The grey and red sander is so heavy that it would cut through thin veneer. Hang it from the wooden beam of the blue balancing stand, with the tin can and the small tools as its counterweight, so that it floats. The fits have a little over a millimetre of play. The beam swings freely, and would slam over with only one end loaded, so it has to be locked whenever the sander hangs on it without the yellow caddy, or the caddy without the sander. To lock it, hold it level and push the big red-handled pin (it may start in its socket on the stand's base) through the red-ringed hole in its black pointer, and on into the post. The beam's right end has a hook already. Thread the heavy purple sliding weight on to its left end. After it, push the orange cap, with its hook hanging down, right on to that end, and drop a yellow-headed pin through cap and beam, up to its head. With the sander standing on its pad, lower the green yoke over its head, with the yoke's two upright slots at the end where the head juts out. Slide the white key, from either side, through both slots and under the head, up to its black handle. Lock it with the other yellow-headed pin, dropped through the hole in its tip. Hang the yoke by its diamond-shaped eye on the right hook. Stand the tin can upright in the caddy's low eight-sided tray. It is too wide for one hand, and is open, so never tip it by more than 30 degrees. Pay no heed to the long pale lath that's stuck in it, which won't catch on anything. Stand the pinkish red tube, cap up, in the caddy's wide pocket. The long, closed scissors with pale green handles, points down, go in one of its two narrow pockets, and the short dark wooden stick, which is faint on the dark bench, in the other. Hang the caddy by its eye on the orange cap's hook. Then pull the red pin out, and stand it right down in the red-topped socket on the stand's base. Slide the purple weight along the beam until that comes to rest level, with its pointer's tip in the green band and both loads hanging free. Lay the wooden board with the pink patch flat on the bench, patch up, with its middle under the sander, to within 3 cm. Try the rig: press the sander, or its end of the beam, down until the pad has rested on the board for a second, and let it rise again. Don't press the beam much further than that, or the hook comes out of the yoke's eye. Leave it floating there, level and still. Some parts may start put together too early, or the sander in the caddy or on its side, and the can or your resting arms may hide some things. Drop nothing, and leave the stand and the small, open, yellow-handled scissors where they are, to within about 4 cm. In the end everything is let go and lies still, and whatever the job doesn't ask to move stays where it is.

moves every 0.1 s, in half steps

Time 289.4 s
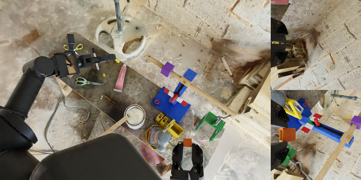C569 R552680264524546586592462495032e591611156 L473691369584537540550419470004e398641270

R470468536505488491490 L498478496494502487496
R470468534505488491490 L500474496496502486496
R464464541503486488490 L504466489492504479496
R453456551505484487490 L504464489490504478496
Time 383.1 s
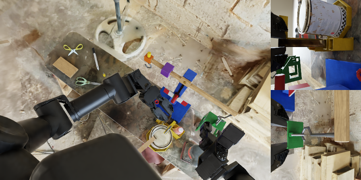C569 R587693281544570556579500438036e584628167 L539704296564550442567501575018e434648280

L501516502
L500522500
L497538499
L494554501
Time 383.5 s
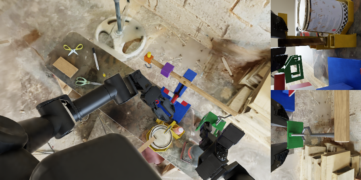C569 R587693281544570556579500438036e584628167 L541704295566546441567498574019e436648280

L487552501502498508490
L477562502501498513490
L471570498500500513490
L468576497499498516490
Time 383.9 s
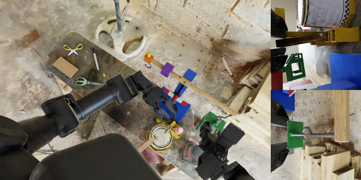C569 R587693281544570556579500438036e584628167 L544705296568544441567496574021e440648281

L464578499500498518490
L461574501502498519490
L500500500500500500490
L500500500
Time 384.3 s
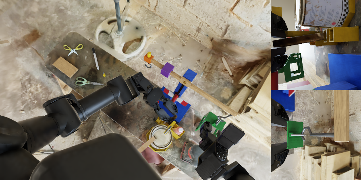C569 R587693281544570556579500438036e584628167 L544707295568543441567496574020e441647281

L497504499
hold
hold
hold
L498496501502500495490
